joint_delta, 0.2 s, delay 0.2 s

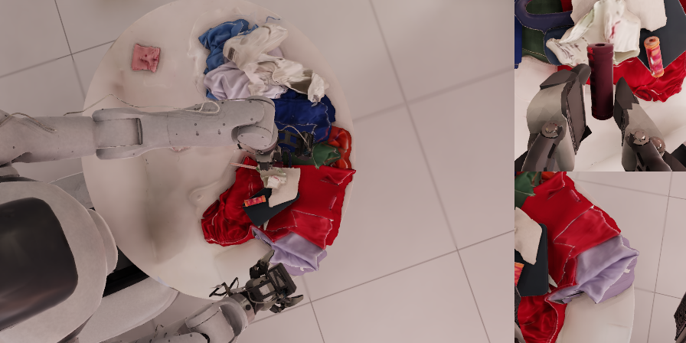R joints -89 -80 92 -127 -76 -3 63, 457 -224 318, 82 16 -56, 18 -98 -2, 121. L joints 37 -96 -74 -49 65 -12 -85, 518 50 187, 3 -32 -95, -45 -85 27, 16. Camera 440 -58 1575, 3 7 -100, 93 -36 0

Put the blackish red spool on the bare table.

L572525532381493526472484
